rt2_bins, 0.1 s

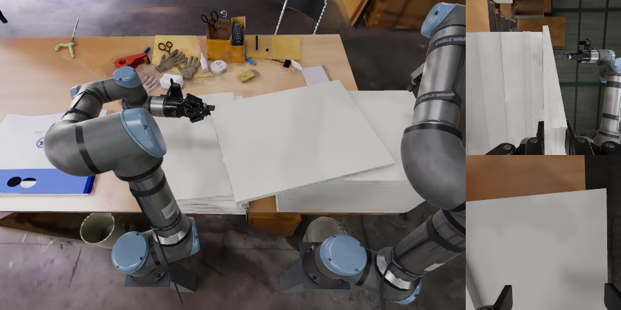R 482 -616 393, 1 21 -98, -5 -98 -21, 88. L 477 91 316, -10 -100 0, 0 0 100, 22. Camera -153 -11 1030, 52 3 -85, 1 -100 -2

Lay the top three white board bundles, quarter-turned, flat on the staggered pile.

0 128 128 128 128 128 128 0 124 129 128 128 128 130 255
